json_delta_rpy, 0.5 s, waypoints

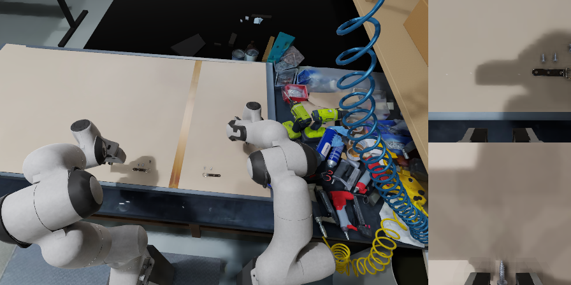R 655 -170 18, -2 0 -100, -67 -75 2, 19. L 371 483 153, 0 0 -100, -1 -100 0, 19. Camera -127 -40 1154, 55 3 -83, 9 -100 2

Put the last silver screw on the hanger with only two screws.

{"right": {"position": {"x": 2.4, "y": -1.4, "z": -0.9}, "rotation": {"roll": 0.2, "pitch": -1.4, "yaw": 0.0}, "grip": 0.20}, "left": {"position": {"x": 0.0, "y": -0.1, "z": 0.0}, "grip": 0.25}}
